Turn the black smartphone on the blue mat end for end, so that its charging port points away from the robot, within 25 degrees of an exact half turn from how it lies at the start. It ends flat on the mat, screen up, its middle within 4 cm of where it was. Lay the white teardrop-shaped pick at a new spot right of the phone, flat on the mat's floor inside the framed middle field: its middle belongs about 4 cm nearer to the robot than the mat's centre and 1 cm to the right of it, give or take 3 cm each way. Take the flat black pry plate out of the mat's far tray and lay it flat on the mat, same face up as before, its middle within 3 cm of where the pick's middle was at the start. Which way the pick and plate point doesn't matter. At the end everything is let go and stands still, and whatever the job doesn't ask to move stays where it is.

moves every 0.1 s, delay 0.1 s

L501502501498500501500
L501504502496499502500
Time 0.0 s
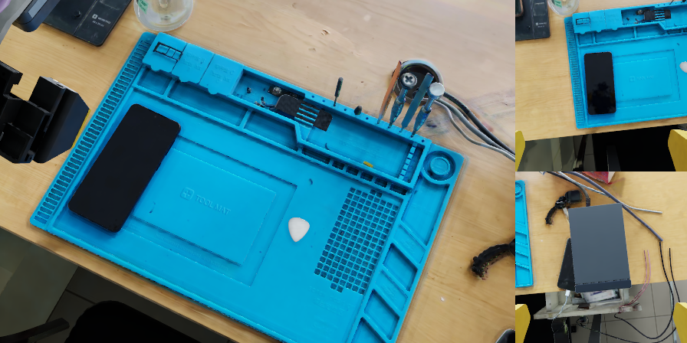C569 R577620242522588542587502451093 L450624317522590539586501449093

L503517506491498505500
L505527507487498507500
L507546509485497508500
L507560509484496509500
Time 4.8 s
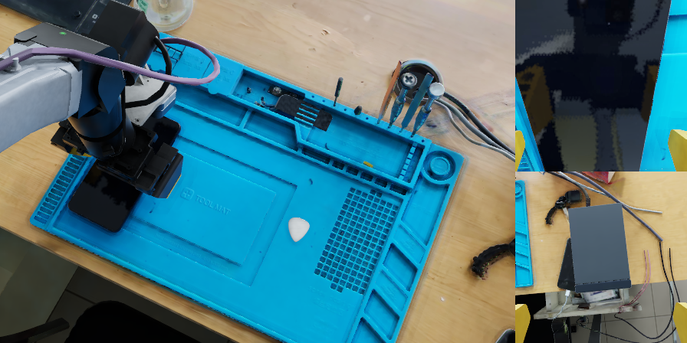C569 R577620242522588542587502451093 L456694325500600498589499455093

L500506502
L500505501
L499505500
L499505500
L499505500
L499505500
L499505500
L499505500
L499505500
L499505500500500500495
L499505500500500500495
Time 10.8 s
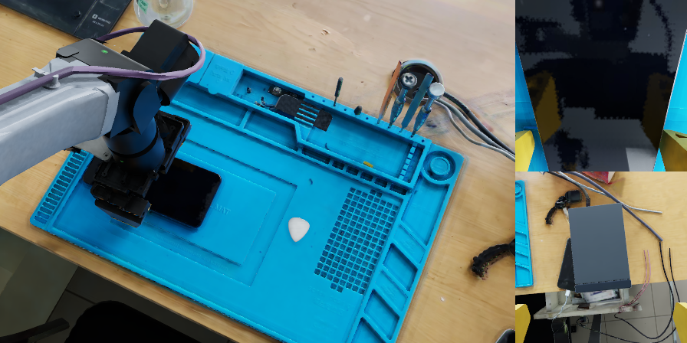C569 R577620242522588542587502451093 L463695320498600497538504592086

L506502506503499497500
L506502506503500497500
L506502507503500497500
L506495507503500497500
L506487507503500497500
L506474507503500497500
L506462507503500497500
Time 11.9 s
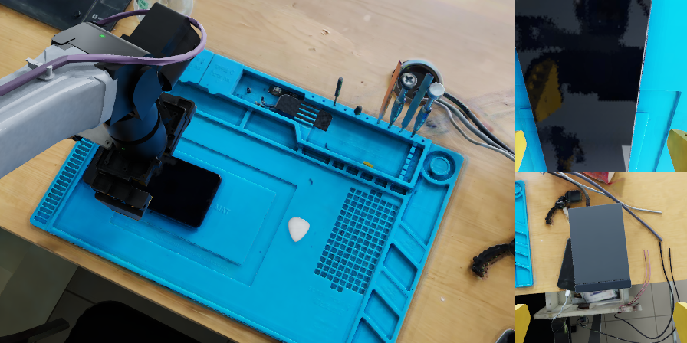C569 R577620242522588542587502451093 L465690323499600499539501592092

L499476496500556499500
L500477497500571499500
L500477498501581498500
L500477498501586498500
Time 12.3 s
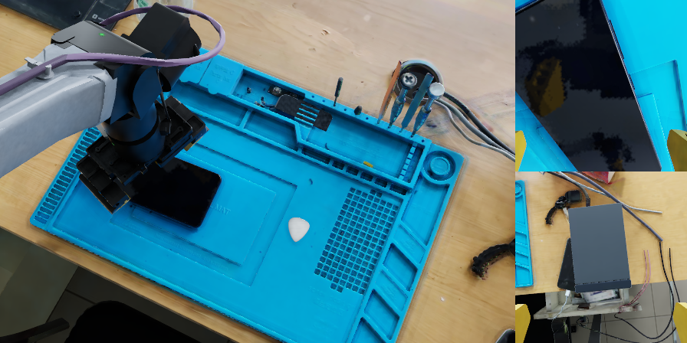C569 R577620242522588542587502451093 L465690322498600497577503564092

L500477498501589498500
L500477498501590498500
L500477498501591498500
L500477499501591498500
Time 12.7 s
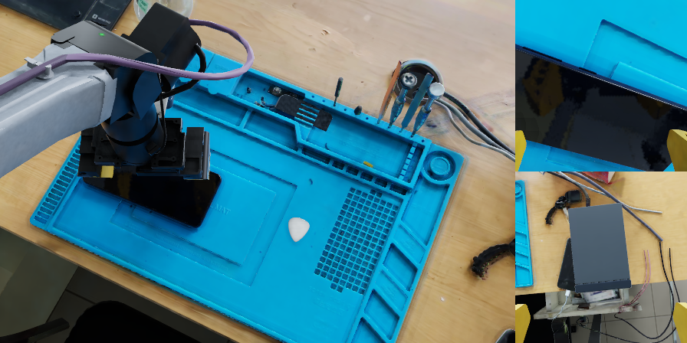C569 R577620242522588542587502451093 L464690322498600497599502488092

L499478499501591498500
L499478499501592498500
L499478499501591498500
L499479499501591498500
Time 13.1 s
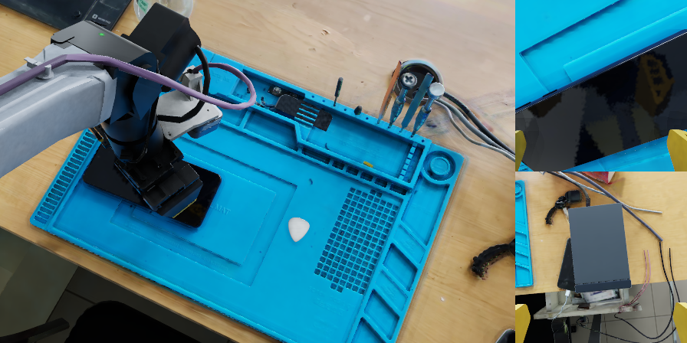C569 R577620242522588542587502451093 L464690322498600498549499413092

L499480499501581498500
L499480499501572498500
L499480499501553498500
L499481498501537498500
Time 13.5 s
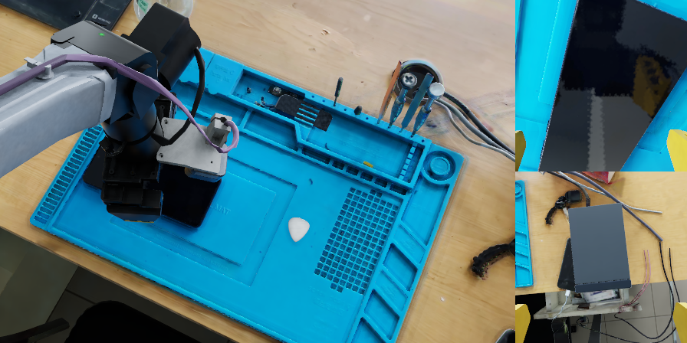C569 R577620242522588542587502451093 L464690322498600498482498402092

L499481498502522498500
L499480498502514498500
L499481498502509498500
L499481498502506498500
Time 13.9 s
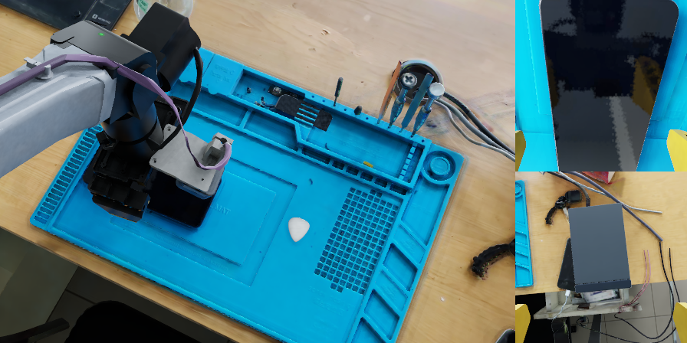C569 R577620242522588542587502451093 L464689322498600498467498406092

L499482498501505499500
L499482498501504499500
L499482498501504499500
L499482498501503499500
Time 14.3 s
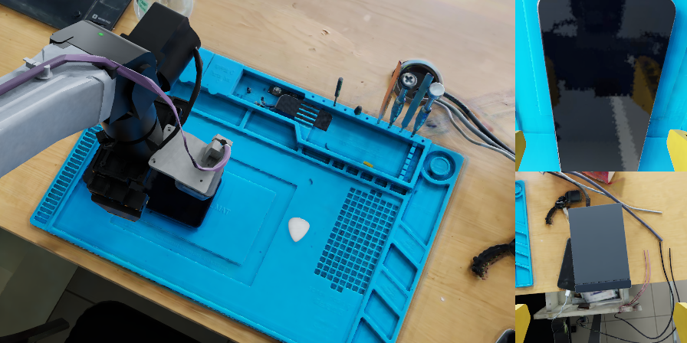C569 R577620242522588542587502451093 L464689322498600498466498406092

L499482498501503499500
L499482498501503499500
L499482498501503499500
L499482498501503499500
L499483498501503499500
L500486499
L500492500
L500496499
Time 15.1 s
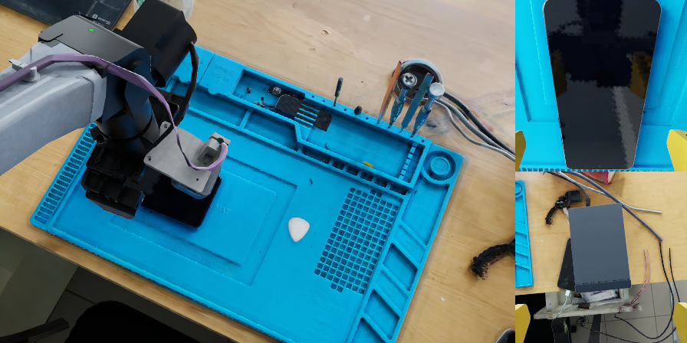C569 R577620242522588542587502451093 L464685322499600500464499407092

L500497500
L500497500
L501497501
L501497501
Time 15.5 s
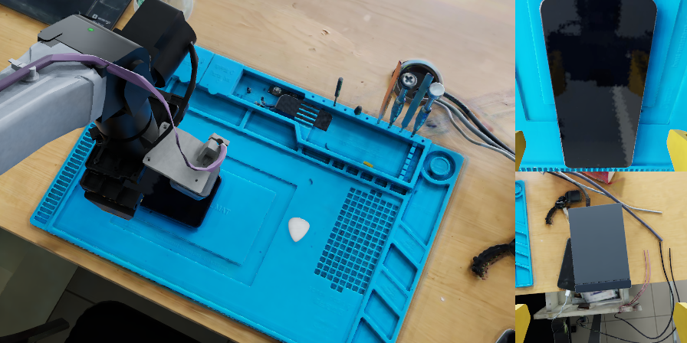C569 R577620242522588542587502451093 L464685322499600499463499407092

L501497501
L501498500
L501498501
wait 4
L500504499
L499510498500501499500
L498518498500502499500
L498524497
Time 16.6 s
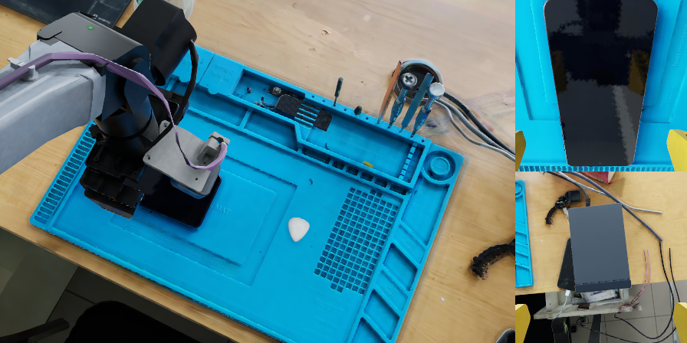C569 R577620242522588542587502451093 L464686322499600499462499407092

L499526499
L501525501
L501523502
L501524501
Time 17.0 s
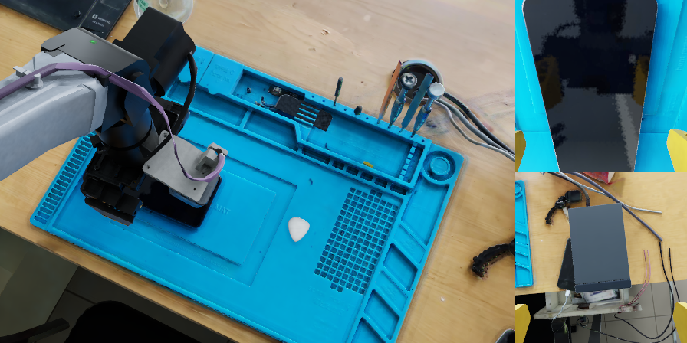C569 R577620242522588542587502451093 L464689321499600500461500408092

L500524500
L500524499
L499523498
L499520498
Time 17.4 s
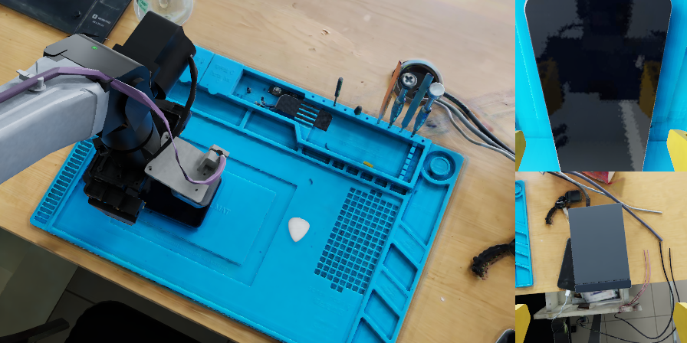C569 R577620242522588542587502451093 L464691322500600502461502408092

L499519497
L499518497
L498518497
L498518497497500501500
L498518496497500501500
L498518496497500501500
L498517497
L498517497
L498517497
L498517497
L498517497
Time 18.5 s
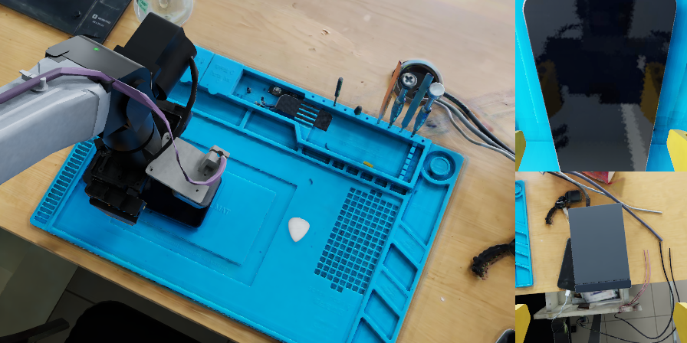C569 R577620242522588542587502451093 L464692322500600502461502408092

L498515496
L499509497
L501503500
L501503500
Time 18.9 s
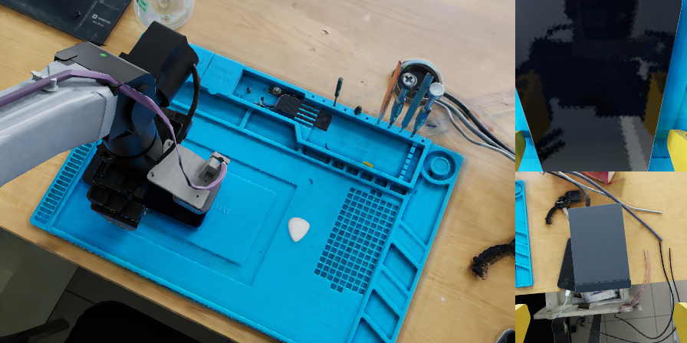C569 R577620242522588542587502451093 L464695321499600500461499408092

L501503500500500499495
L501503500500500499495
L501503500500500500490
L500502499499500500490
L500502498499500500490
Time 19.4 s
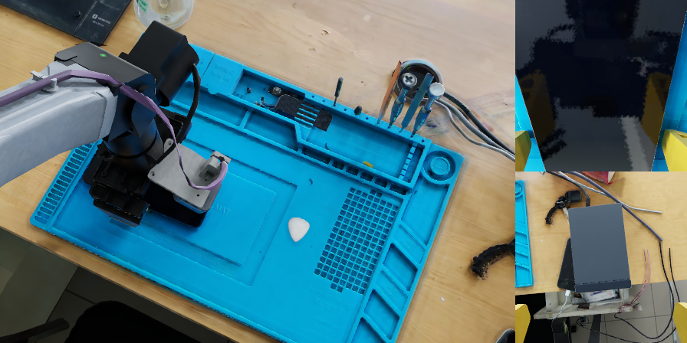C569 R577620242522588542587502451093 L464695322499600500460500408083

L499502499499500500490
L500502498499500500490
L500502499499500500490
L500502498499500500495
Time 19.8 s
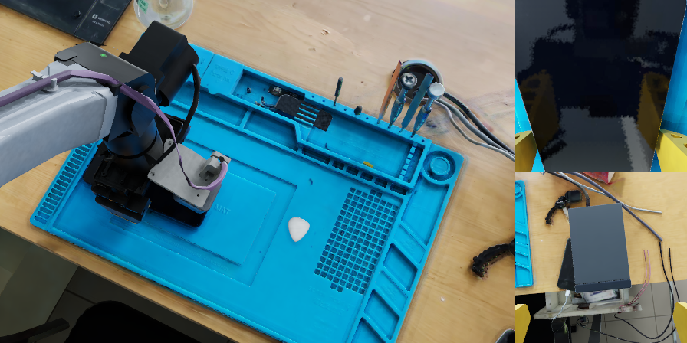C569 R577620242522588542587502451093 L464695322499600500460500408075

L499502499499500500495
L499495499499500500495
L500488498499500500505
L500477498
L500465498
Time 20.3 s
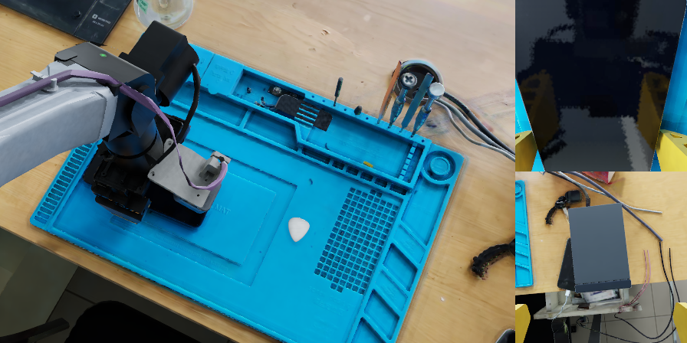C569 R577620242522588542587502451093 L464695321499600500460500408075

L499465500500484500500
L498467502501468499500
L493473503502446499500
L490476504502430499500
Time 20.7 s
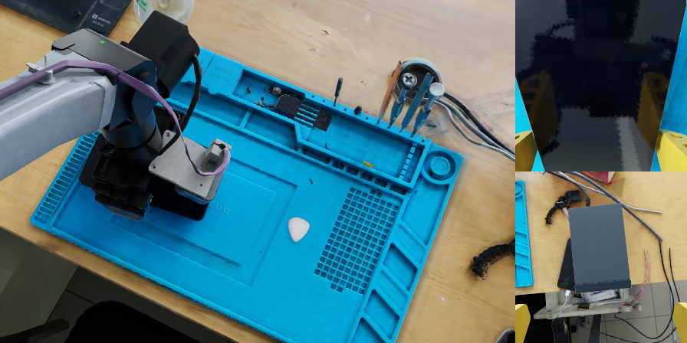C569 R577620242522588542587502451093 L464691321498600497474497404075

L488477508503418499500
L488478510504413499500
L491479510505415499500
L494480509505418499500
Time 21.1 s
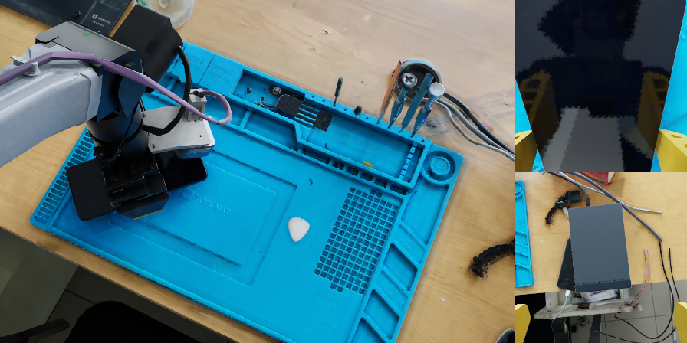C569 R577620242522588542587502451093 L459691322497600495553498415075

L497486507505440499500
L499493507505460498500
L501501506505477498500
L501509506504486498500
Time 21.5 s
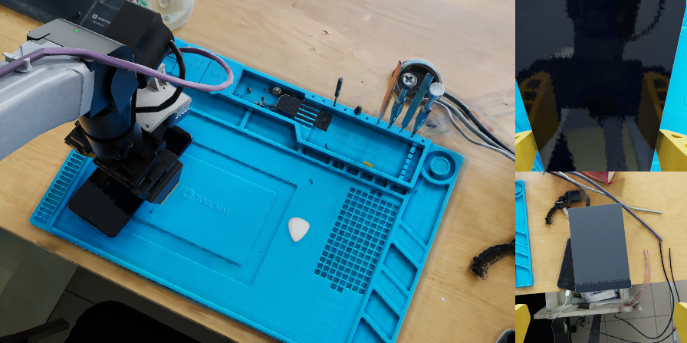C569 R577620242522588542587502451093 L458692323497600496585500447075

L501510506504491498500
L501509507504493498500
L501505507503494498500
L501502506502495498500
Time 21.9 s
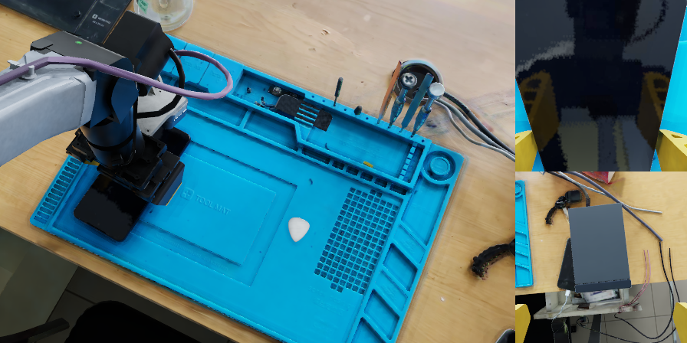C569 R577620242522588542587502451093 L458695323498600497587500450075

L501502505502495499500
L500501505502495499500
L500502505502496499500
L500502505502496499500
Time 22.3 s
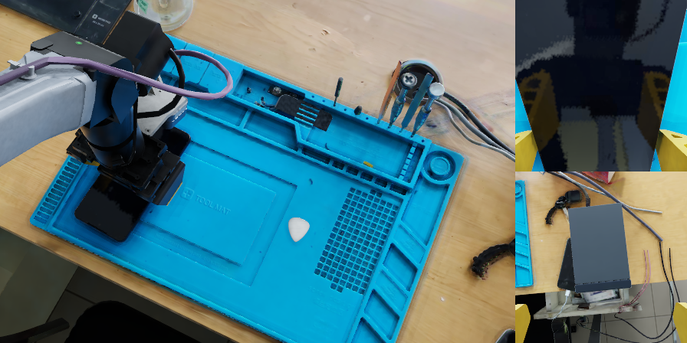C569 R577620242522588542587502451093 L458695323498600497587500451075

L500502505502496499500
L500501505502496499500
L500501505502496499500
L500501505502496499500
L500501505502496499500
L500501505502496499500
L499501504502496499500
L499501504501497500500
L499500503
L499500503
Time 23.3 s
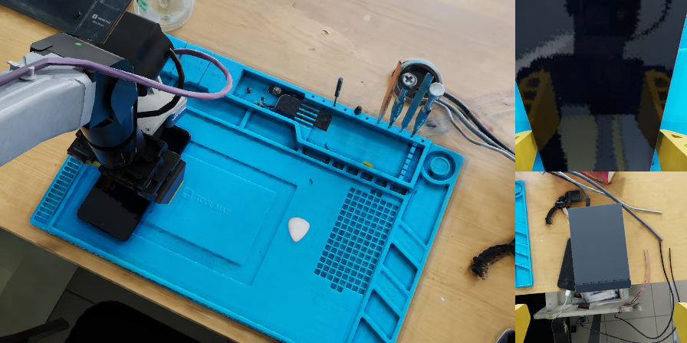C569 R577620242522588542587502451093 L458695323499600498588500453075

L499500503
L499500503
L499500503
L499500503
L499500502
L499500502
L499500502
L499500502
L499500502
L499500502501498500518
L499500502501499500518
L499500502501501500512
L496501501
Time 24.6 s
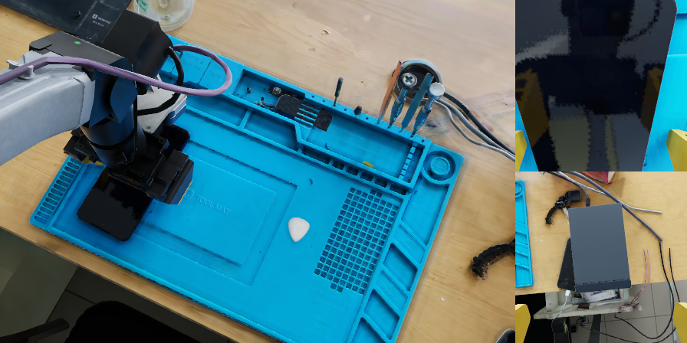C569 R577620242522588542587502451093 L459695323501600497590498456091

L496501502501502502500
L496501501501502502500
L496493501501502502500
L496486501501503502500
L496472502501503502500
L498458501501503502500
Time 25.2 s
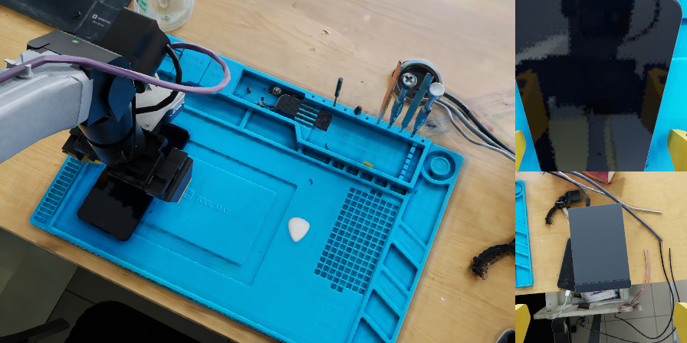C569 R577620242522588542587502451093 L459694324502600498590498457092

L500459497501504502500
L499464491500504503500
L509473484499505503500
L520477481500506503500
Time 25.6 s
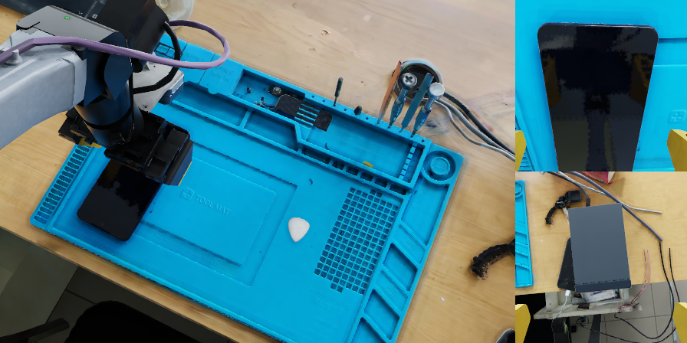C569 R577620242522588542587502451093 L460688326502600498591498458092

L540480476501508502495
L555482471501508502495
L565484469501507502490
L567488469500505502490
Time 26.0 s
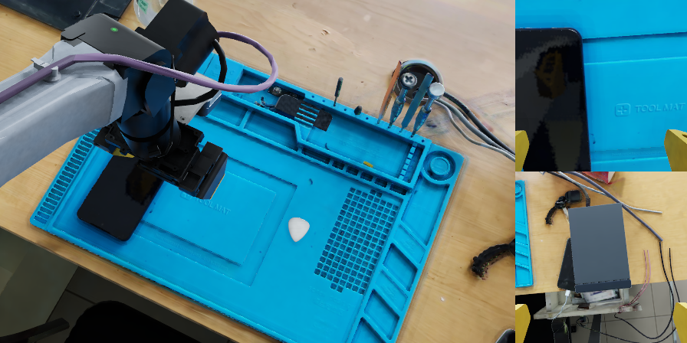C569 R577620242522588542587502451093 L477684320503600500588498452085

L565495467498504504490
L562497466498503505490
L552498469498503505490
L543499472499503504490
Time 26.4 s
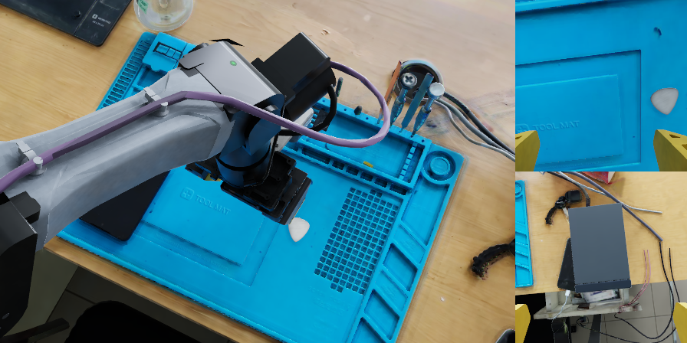C569 R577620242522588542587502451093 L501685312503600500586497448069

L525501479499502504490
L513501484499502504490
L503500488499503505490
L499498490500504504490
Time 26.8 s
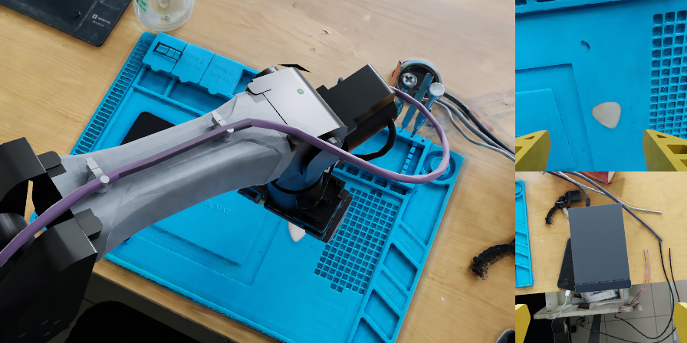C569 R577620242522588542587502451093 L508687309503600499586497449056

L498496491500504504493
L498495490500505503500
L498494490500505503500
L498495490500505503500
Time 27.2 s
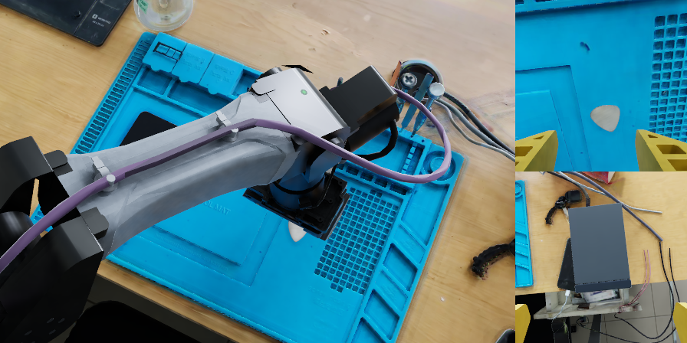C569 R577620242522588542587502451093 L509687309502600499587497451048

L498495490500505504500
L498495490500506504500
L498494490500506503500
L498494491500506503500
L498494491500506503500
L498495491500506503500
L498494491500506503500
L498494491500506503500
L498494491500506503500
L498494491500506503500
L498494491500506503500
L498495492500505503500
L498495495501504502500
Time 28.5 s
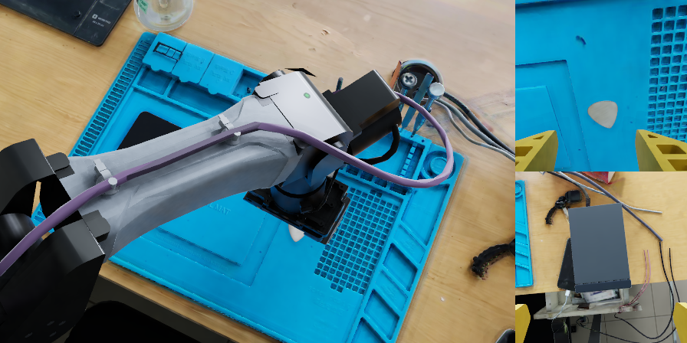C569 R577620242522588542587502451093 L509687307501600498586498450048

L498495498501503502500
L498496500501503501500
L498496501
L498496501
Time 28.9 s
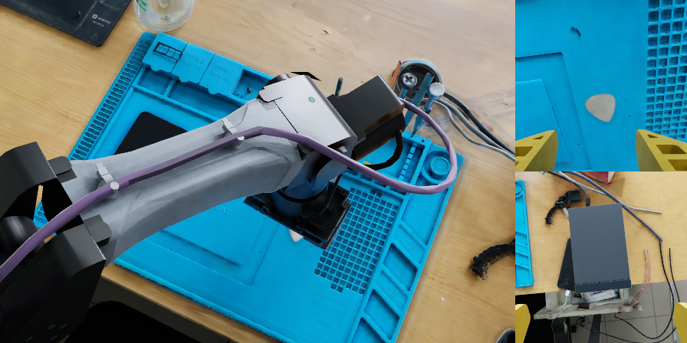C569 R577620242522588542587502451093 L508687306500600498586499448048

L499496501
L499496501
L499496501
L499497501
L499497501
L499501501
L500505500
L500510500
L501515500
L501520500
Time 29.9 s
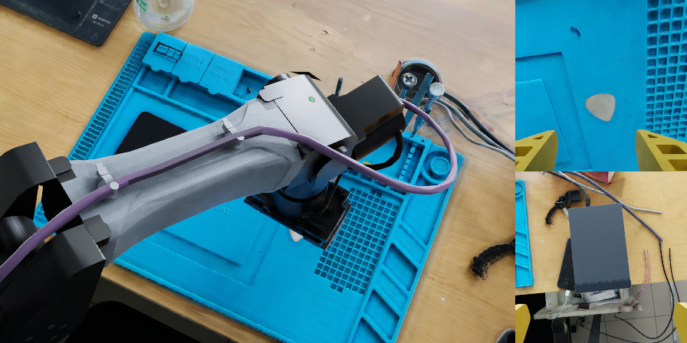C569 R577620242522588542587502451093 L509687306500600498585499448048

L500523500
L499524500
L500522501
L501519501
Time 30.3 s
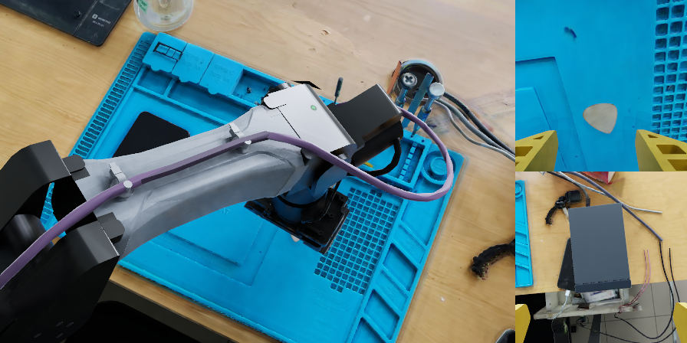C569 R577620242522588542587502451093 L508691306499600497585500448048

L501518501
L500515501
L500512501
L500510500
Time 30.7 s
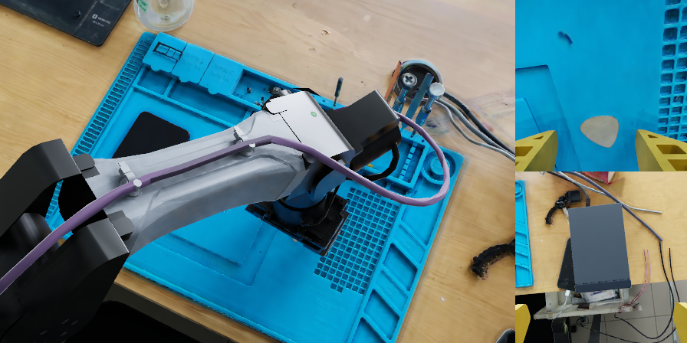C569 R577620242522588542587502451093 L509694306499600498585499448048

L499509500
L499509500
L498509500
L498508500
L498508500
L498509500
L498509500
L498508500
L498508500
L498509499
L498508500
L498508500
L498508500
L498508500
L498508500
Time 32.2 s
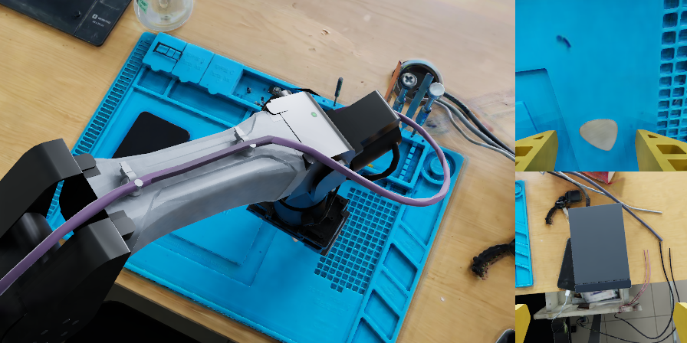C569 R577620242522588542587502451093 L509694307500600498585499448048

L499507500
L499505500
L500505500
L499505500
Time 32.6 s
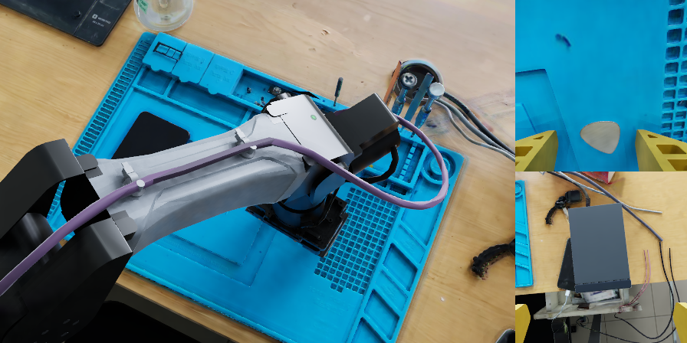C569 R577620242522588542587502451093 L509695306499600498585500447048

L499505499
L499505499
L499505499
L499505499500500500495
L499505499500500500495
L499505499499500500494
L499505498499500500494
L499504498499500500494
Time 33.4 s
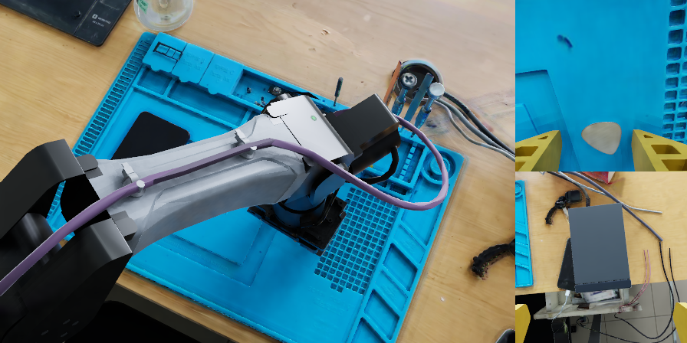C569 R577620242522588542587502451093 L508695307499600499585500447042

L499504498499500501494
L499505498499500501494
L499504498499500500494
L500504498499500500494
